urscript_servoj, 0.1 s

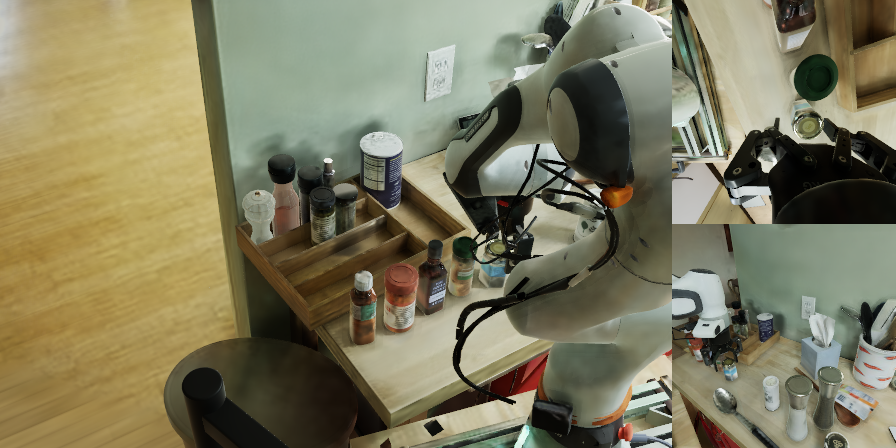R joints -18 -24 16 -169 13 146 75, 318 -31 68, -1 0 -100, 100 -1 -1, 77. Camera -539 495 984, 73 -19 -66, -26 -97 -1
servoj([-0.3222, -0.4248, 0.2824, -2.9542, 0.2206, 2.5476, 1.3144])
rq_move(34)

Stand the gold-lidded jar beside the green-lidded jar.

servoj([-0.3190, -0.5299, 0.2631, -2.9091, 0.2203, 2.4106, 1.3080])
rq_move(29)
